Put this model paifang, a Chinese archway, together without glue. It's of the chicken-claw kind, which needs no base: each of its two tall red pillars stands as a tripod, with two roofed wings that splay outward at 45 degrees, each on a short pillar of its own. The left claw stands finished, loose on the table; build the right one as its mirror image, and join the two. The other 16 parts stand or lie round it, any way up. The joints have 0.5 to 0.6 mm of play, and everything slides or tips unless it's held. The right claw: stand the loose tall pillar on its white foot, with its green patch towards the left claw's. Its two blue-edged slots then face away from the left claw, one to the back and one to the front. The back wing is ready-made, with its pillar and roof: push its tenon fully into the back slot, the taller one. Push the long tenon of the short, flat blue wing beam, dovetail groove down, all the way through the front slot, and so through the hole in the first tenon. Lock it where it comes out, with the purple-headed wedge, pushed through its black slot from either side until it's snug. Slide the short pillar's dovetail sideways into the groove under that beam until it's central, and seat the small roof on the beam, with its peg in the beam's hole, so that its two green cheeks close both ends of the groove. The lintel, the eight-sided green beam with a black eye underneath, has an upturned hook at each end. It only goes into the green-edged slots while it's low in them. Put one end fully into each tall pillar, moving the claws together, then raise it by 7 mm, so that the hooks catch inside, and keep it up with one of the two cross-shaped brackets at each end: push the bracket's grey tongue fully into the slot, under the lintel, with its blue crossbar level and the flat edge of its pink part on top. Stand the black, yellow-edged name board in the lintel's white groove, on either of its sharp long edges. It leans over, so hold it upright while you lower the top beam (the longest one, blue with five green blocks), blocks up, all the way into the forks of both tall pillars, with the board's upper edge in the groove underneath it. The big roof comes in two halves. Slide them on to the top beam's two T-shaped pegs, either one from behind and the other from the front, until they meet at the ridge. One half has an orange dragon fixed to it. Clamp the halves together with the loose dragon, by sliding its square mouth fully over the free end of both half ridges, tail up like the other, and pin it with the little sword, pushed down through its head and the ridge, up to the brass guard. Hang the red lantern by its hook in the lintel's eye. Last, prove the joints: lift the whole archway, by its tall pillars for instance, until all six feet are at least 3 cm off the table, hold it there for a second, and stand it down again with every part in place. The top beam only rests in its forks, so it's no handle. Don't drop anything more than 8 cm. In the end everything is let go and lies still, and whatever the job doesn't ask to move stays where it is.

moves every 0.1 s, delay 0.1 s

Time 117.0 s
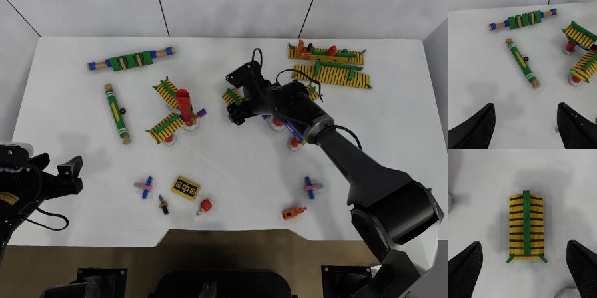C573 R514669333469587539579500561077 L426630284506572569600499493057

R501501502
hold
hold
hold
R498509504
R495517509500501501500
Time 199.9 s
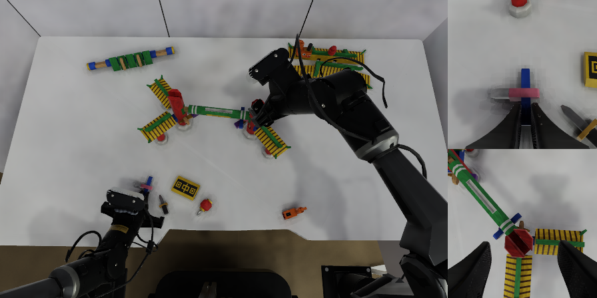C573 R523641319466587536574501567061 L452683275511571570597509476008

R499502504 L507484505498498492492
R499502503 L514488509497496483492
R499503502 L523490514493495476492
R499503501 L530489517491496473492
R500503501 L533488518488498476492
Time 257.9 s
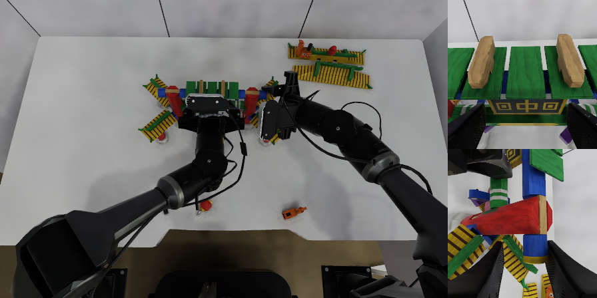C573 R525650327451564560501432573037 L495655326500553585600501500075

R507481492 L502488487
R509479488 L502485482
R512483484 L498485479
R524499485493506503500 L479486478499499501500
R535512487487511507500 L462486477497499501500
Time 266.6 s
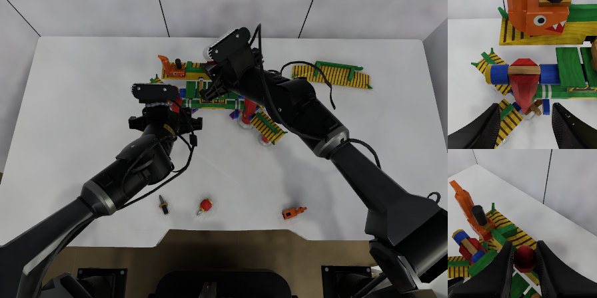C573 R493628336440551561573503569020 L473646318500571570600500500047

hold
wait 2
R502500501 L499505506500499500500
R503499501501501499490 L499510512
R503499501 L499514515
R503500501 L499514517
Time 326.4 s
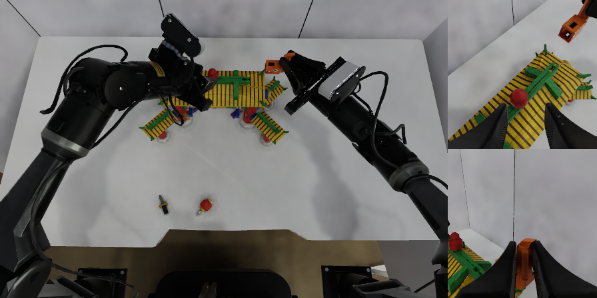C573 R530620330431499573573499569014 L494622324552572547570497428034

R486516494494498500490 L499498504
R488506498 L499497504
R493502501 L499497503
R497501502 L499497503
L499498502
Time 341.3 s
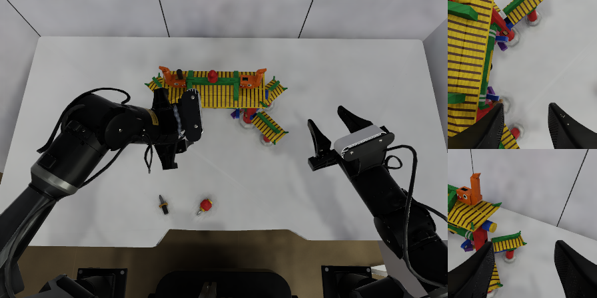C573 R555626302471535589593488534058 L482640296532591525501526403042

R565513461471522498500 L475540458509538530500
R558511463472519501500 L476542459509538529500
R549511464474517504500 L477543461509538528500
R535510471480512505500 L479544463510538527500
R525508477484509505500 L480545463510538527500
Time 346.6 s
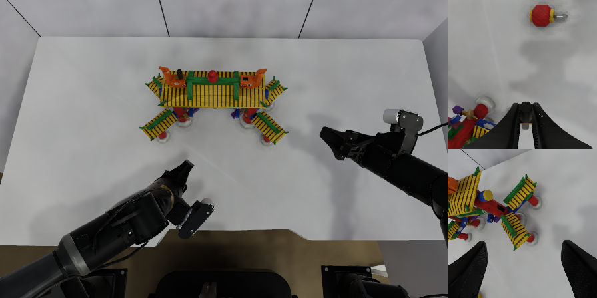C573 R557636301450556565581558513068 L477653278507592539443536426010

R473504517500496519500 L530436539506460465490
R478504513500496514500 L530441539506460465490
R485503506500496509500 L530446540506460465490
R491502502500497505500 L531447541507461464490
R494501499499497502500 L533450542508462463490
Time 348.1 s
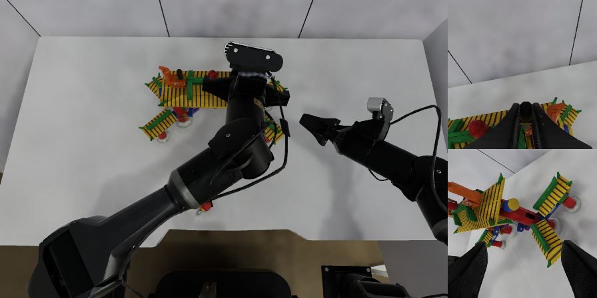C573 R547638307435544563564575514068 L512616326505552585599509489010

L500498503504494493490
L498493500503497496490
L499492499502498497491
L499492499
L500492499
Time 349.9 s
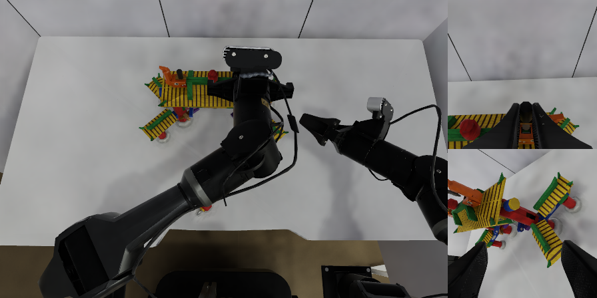C573 R547638307435544563565575515068 L513617327500548588600502499010

L501504500
L502503500
L502503500
L501503500
L501502501
hold
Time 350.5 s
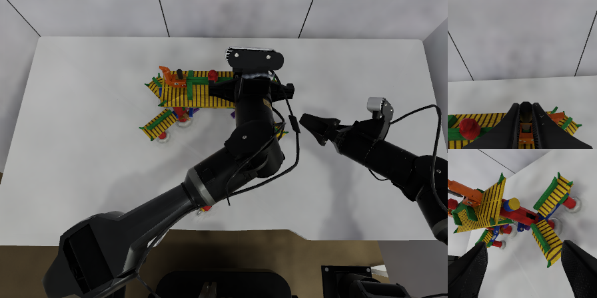C573 R547638307435544563565575515068 L513618327499549587600504499010

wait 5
L499500500500499499490
hold
hold
L499502500
L499503500
L499505500
L499506500
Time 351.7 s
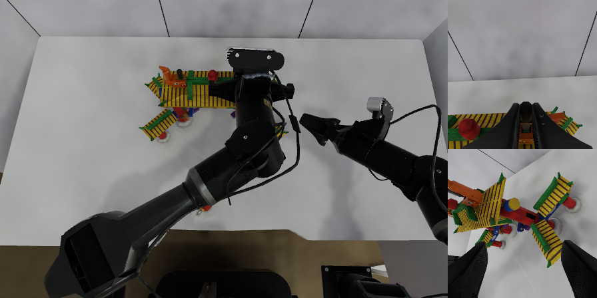C573 R547638307435544563565575515068 L513618327498549587600504500010

L500507500
L500507501
L501507501
L501507501
L500506501
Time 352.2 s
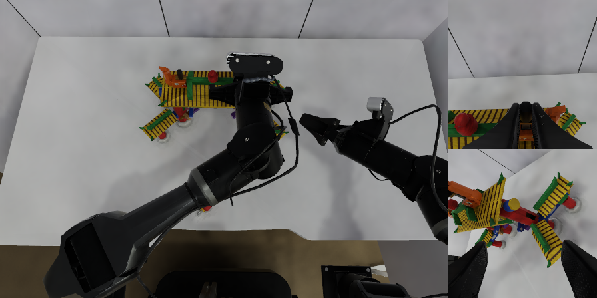C573 R547638307435544563565575515068 L513622327497549587600505500010

L500506501
L499506501
L499504501
L499503501
L499505501
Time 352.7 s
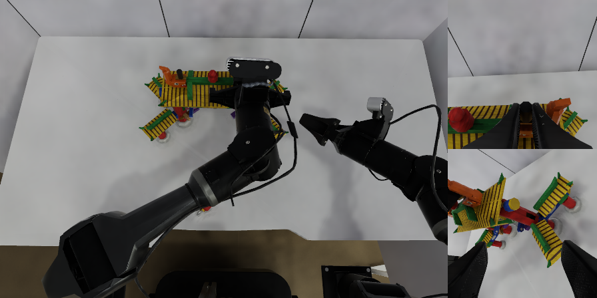C573 R547638307435544563565575515068 L513624327497549587600505500010

L499505501
L499505500
L499504500
L499503500
L499503500
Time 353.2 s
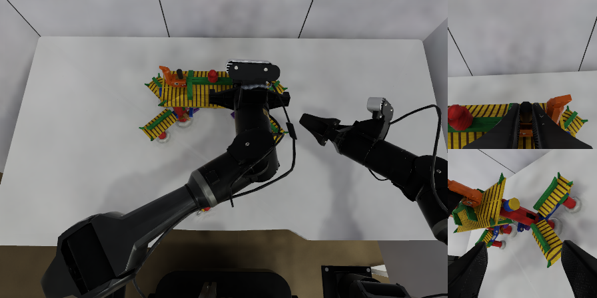C573 R547638307435544563565575515068 L512625327498548588600505500010

L499503500
L499503501
L499502501
L499502500
L500502500
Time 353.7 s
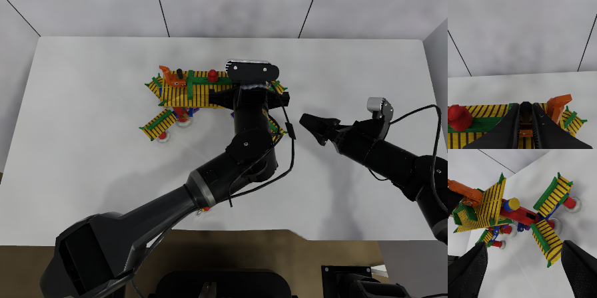C573 R547638307435544563565575515068 L512625328499548588600504499010

L499502500
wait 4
L500501500499500500514
L500502500499500500509
L500501500500500500505
hold
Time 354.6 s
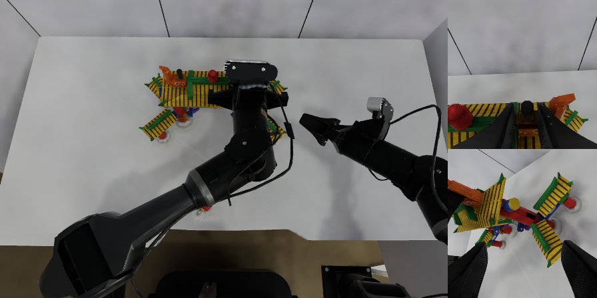C573 R547638307435544563565575515068 L512626328498549587600504500019

L502498499
L502497500
L502497500
L502492489
L502486479
L501483472
L498480470
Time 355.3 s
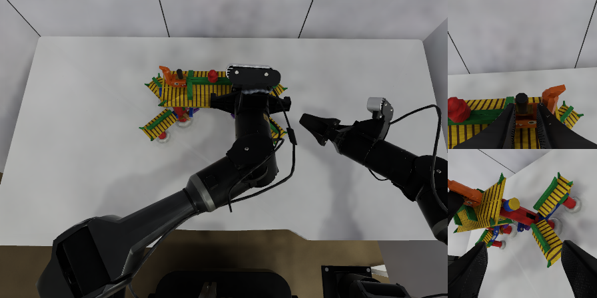C573 R547638307435544563565575515068 L514624323500549587600504498019

L492494472494507501508
L488509473486515503508
L485526468479525502512
L487536462475532499508
L486541458477533493512
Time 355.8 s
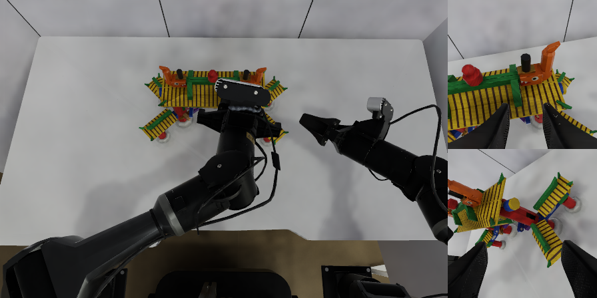C573 R547638307435544563565575515068 L508630310516566574597504475034

L486541456480531489508
L487539456485524485512
L488536457489519483508
L487535459494512482512
L485534461499508483508
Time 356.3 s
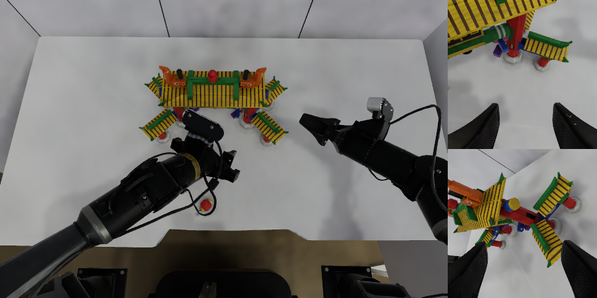C573 R547638307435544563565575515068 L501647292545576546584481448051

L483534463504504487507
L482534465507501492500
L480534466510500499500
L484530468511501502500
L487520478510500504500
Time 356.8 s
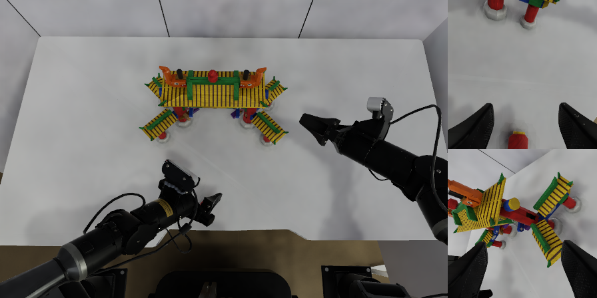C573 R547638307435544563565575515068 L492667272557570544576476440060

L487518482510501509500
L484521481511502513500
L484521481510503514500
L486519485508503513500
L491512493505501509500
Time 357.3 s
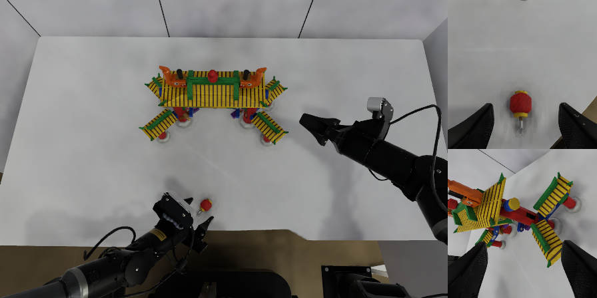C573 R547638307435544563565575515068 L488674263550571550575494434060

L494507498503500505500
L496503500501499503500
L497503501
L497503501
L498502501
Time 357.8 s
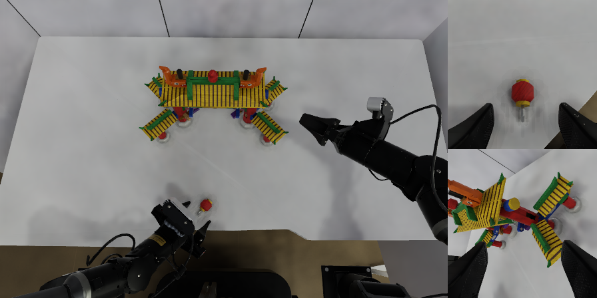C573 R547638307435544563565575515068 L487676262547572551575498434060

L498501501
hold
hold
hold
hold
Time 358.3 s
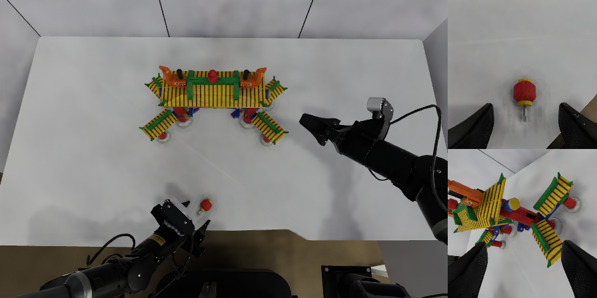C573 R547638307435544563565575515068 L487676263546572552575499434060

L503505504
L507509509500498500500
L510511511
L512509514
L513507514502500497500
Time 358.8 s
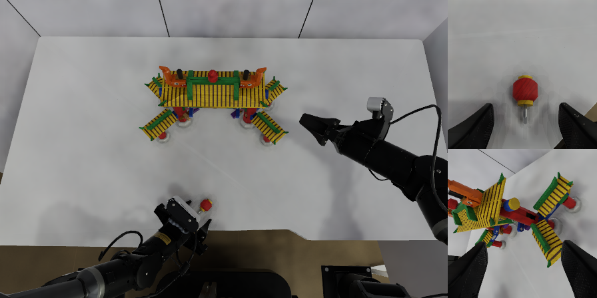C573 R547638307435544563565575515068 L488680264544574551576500435060

L514507514502500497500
L512504512501500497500
L511502511501500497500
L508500509
L506498507
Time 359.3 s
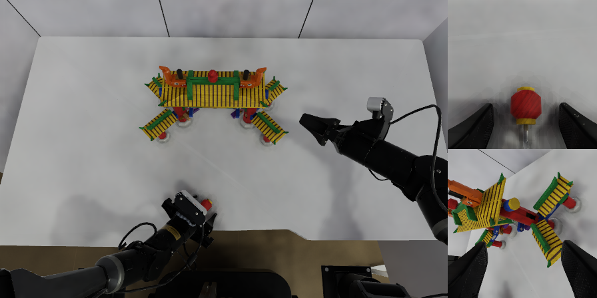C573 R547638307435544563565575515068 L491685268545573551576500435060

L505496506
L504496504
L504496504501499498460
L504496504501499498460
L503497504501499499460
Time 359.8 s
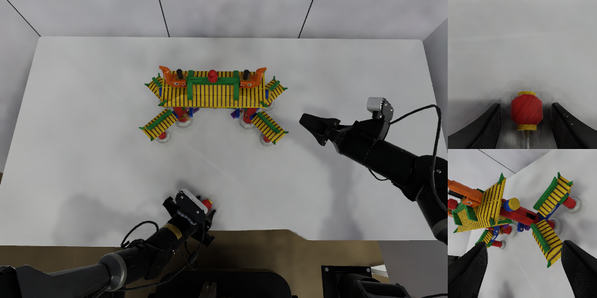C573 R547638307435544563565575515068 L491684268545572552576499435026

L502498502501500499474
L501499501500500500474
L500499501500500500474
hold
hold
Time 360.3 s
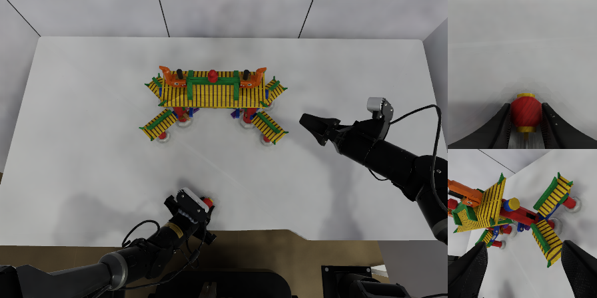C573 R547638307435544563565575515068 L492684269545572553576500435026

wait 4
R501502500499498498500 L501492499
R503504500497496495500 L501484499
R503507500495491491500 L502484510504509505490
R503509499492488488500 L503487521508518510490
R504511498491486487500 L503490530513528517490
R504513496490485486500 L505490534516535521490
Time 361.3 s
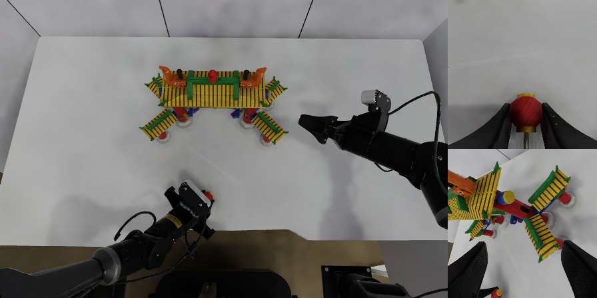C573 R548640308434555551572566520068 L493679276547572551566510425026

R504512496491487488500 L505491533518538525490
R504510496492490490500 L504495532518538527490
R502506497494495494500 L503497529518537528490
R501503498496498498500 L502498528518536529490
R500502498 L502498527518535530490
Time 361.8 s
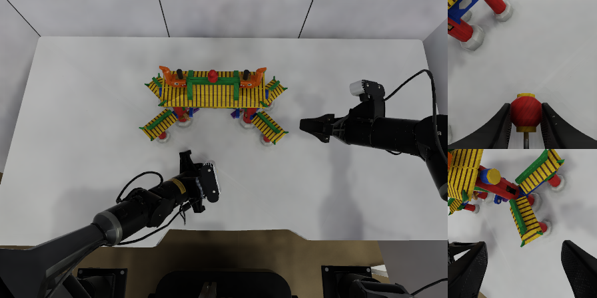C573 R549643308437567538577558525068 L495674290547576546511546412026

R499501498 L501498526518533531490
L500498526518531532490
L499498526518530532490
L499498526518530533490
L500498526519530534490
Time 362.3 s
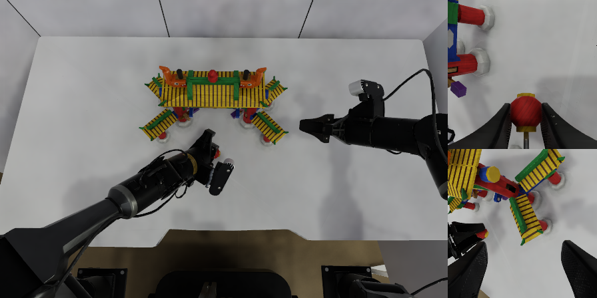C573 R549643307436568537577559524068 L496672303534581548451558436026

L501497525519529536490
L501497525519528537490
L500496525519526538490
L500496525519525538490
L499496523517521535490
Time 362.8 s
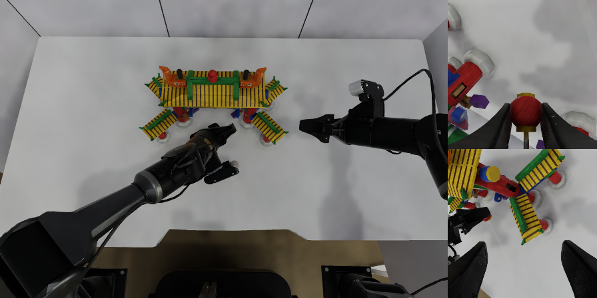C573 R549643307436568537577559524068 L496670314514579560409534477026

L499496521515518532490
L499497516512513526490
L499498512510510522490
L499500510506506513490
L499502509503503507490
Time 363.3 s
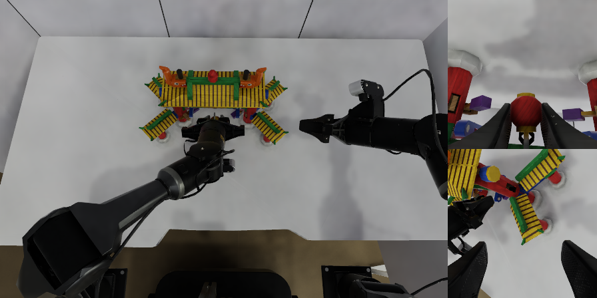C573 R549643307436568537577559524068 L497669321503571570400504500026

L499502506501501503490
L498502504
L498501502
hold
hold
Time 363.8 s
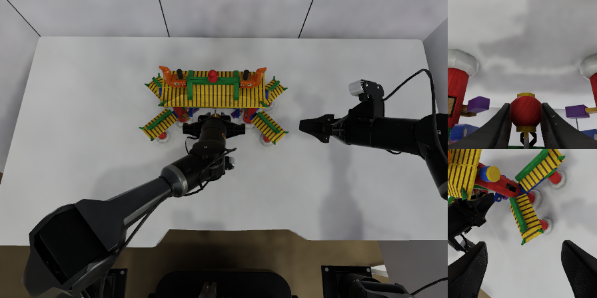C573 R549643307436568537577559524068 L497670323502571570400503501026

L498502501499500503490
L497504502497500503490
L497504503497500502490
L497505503
L498504502
L499503502
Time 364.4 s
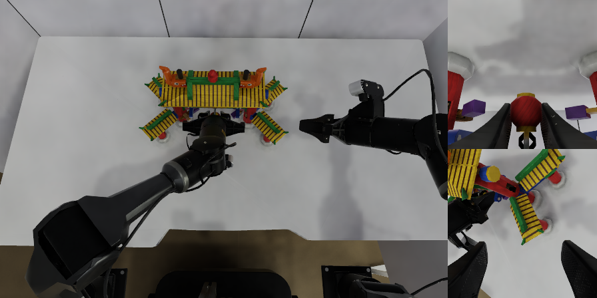C573 R549643307436568537577559524068 L496671324501572569400499502026

hold
hold
hold
L501501498
hold
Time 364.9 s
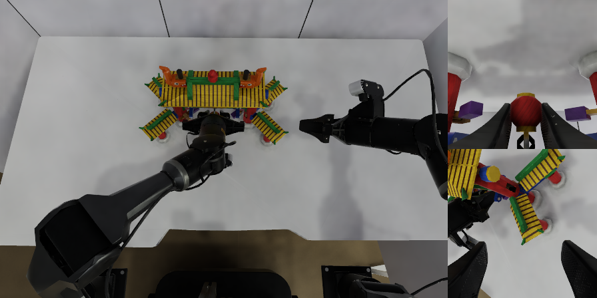C573 R549643307436568537577559524068 L496671325501573569400500501026

hold
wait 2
L500501501
L501501503
L501502504
L500502505
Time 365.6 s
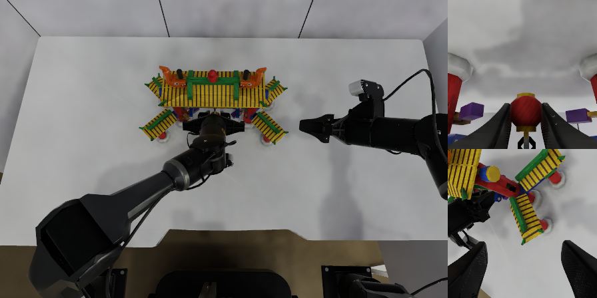C573 R549643307436568537577559524068 L496672325501573568400500501026

L499502505
L499502505
L500503506
L500503506
L500503506
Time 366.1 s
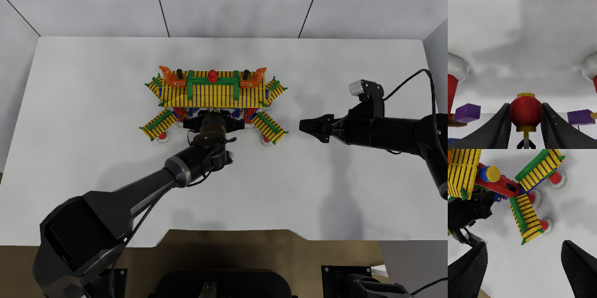C573 R549643307436568537577559524068 L496672327500573568400499500027

L499503505
L499503503
L499502502
L500502501
L500502501
L500502501
hold
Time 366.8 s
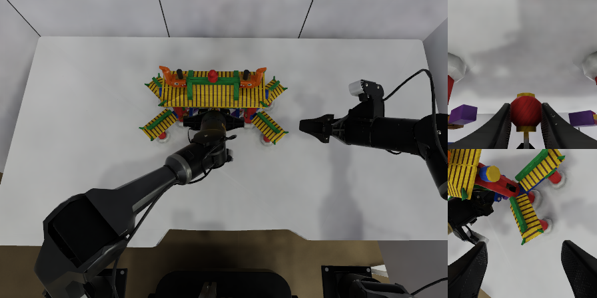C573 R549643307436568537577559524068 L496673328500573568400499500026

hold
hold
hold
L499501500500500500521
L499500500500500500521
L500500500500500500516
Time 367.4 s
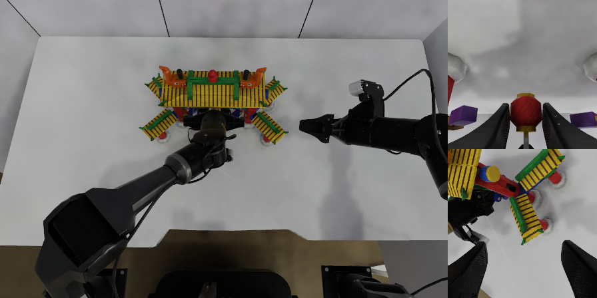C573 R549643307436568537577559524068 L496673328500573568400499500045

hold
hold
hold
hold
R497501502504501494500 L501491491
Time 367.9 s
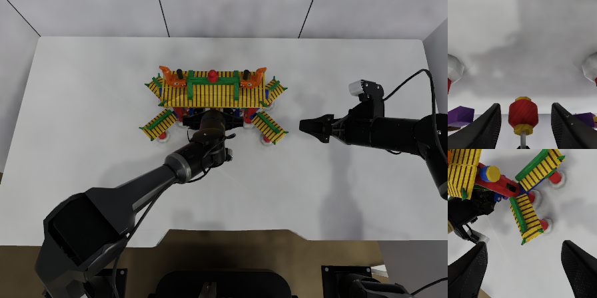C573 R549643307436568537577559524068 L495673328500573568400499500046

R494503504507501488500 L502483482
R491504509513503480500 L501476476
R490503513519504476500 L500472474
R487502517526503475500 L501479468496498492500
R485501519531501476500 L504488463492496483500
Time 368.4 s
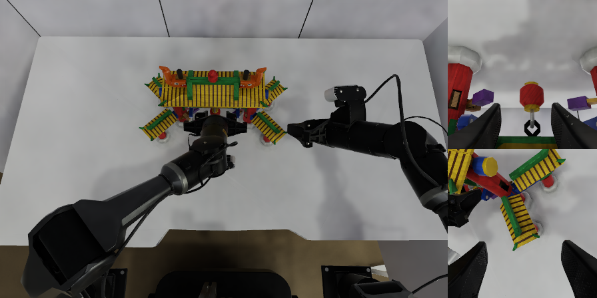C573 R544647308452575545587538531068 L498667321503573568400502502046

R482500520534499481495 L505493462488491471500
R481498521535496486495 L507493465486486463500
R478496520534492493500 L506491471485482459500
R476496520532490498500 L503490476484479458500
R474499518528487503500 L500490481484476458500
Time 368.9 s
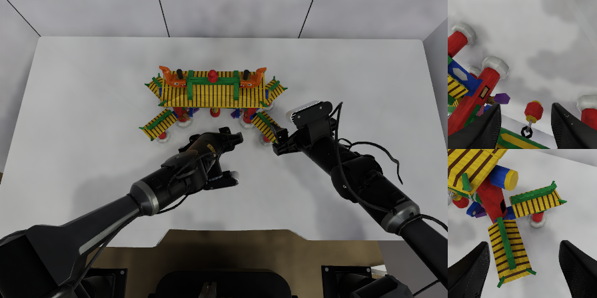C573 R536652315464558573589498545064 L499663306526578556413545479046

R473499517525484508500 L499490484484475459500
R473498513520482512500 L497489487485473459500
R476497511515482515500 L496488490486473460500
R481495508510485514500 L495487493486471460500
R485495506507487513500 L493487496486471460500
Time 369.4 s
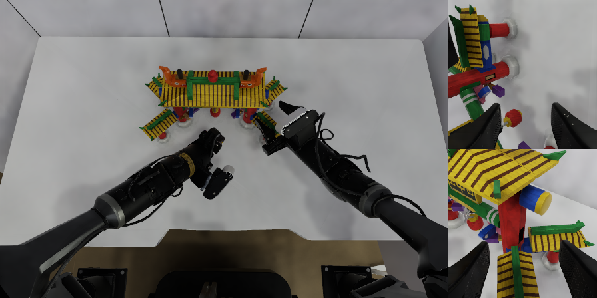C573 R527655320442534574578496562064 L497661300546570555461572442046

R490493504505492508500 L491486498487470461500
R494491503504496506500 L490486501488469461500
R496490503503498503500 L487486504490467462500
R498490503503499503500 L485485507491466463500
R499491504503499502500 L483485510492467464500
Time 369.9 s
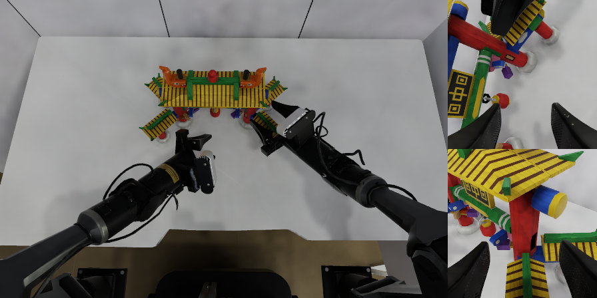C573 R525656320436529571574500567064 L493658300552554566528563427046

R499491504503499502500 L482485512493466464500
R499492503 L479485515495465464500
R499495501 L476486518496464464500
L473489523498463466500
L471491525499462467500
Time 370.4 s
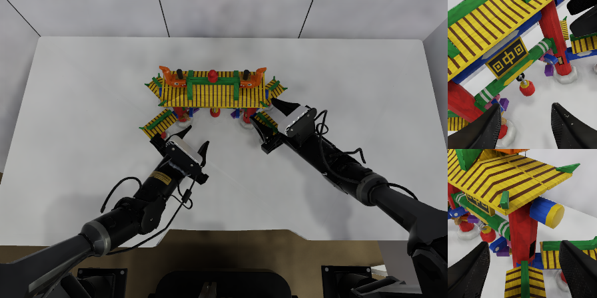C573 R524654321435527571574500567064 L485653307536537586582531452046

L472492527501465471500
L474490529503467475500
L478490528504474481500
L481491526504480486500
L487494517503488492500
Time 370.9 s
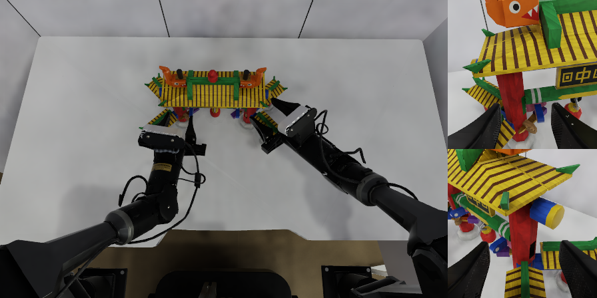C573 R524654321435526571574500568064 L476651316509529595599505489046

L493495510502493496500
L496496505502497498500
L498496503502498498500
L499496502
L499496502
